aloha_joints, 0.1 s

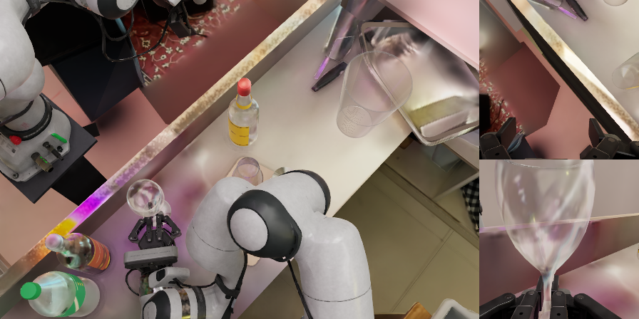R joints 49 61 50 -141 -149 67 149, 36 82 53, 67 73 -12, 74 -68 0, 12. L joints 32 -50 -54 -146 -50 122 53, 407 254 303, 29 -14 -95, -70 -71 -11, 86. Camera -26 -257 1213, 25 21 -95, 64 -77 0
[0.554, -0.876, -0.937, -2.553, -0.874, 2.133, 0.922, 0.96, 0.864, 1.068, 0.877, -2.459, -2.601, 1.162, 2.599, 0.13]

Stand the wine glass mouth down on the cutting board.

[0.554, -0.876, -0.936, -2.553, -0.874, 2.133, 0.923, 0.96, 0.857, 1.059, 0.887, -2.469, -2.596, 1.161, 2.597, 0.01]
